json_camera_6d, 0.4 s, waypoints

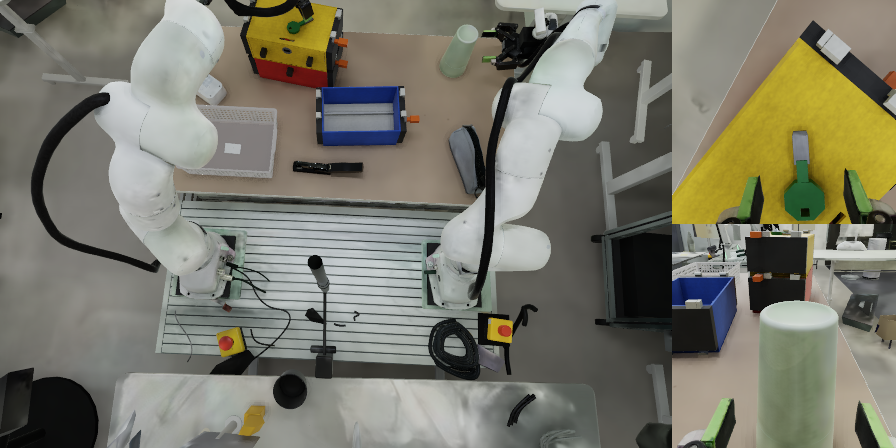R 452 -550 1199, -99 -5 12, 7 -97 21, 81. L -94 -589 1065, 18 10 98, 53 83 -19, 56. Camera 1164, 0 -22 -98
{"right": {"position": [0.452, -0.550, 1.199], "rotation": [-0.103, -0.221, -0.970, 0.072, -0.974, 0.215], "gripper": 0.081}, "left": {"position": [-0.094, -0.589, 1.065], "rotation": [0.829, -0.551, -0.097, 0.529, 0.828, -0.186], "gripper": 0.056}}

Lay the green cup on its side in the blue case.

{"right": {"position": [0.398, -0.554, 1.210], "rotation": [-0.102, -0.221, -0.970, 0.072, -0.974, 0.215], "gripper": 0.081}, "left": {"position": [-0.095, -0.588, 1.064], "rotation": [0.828, -0.552, -0.095, 0.531, 0.827, -0.185], "gripper": 0.056}}
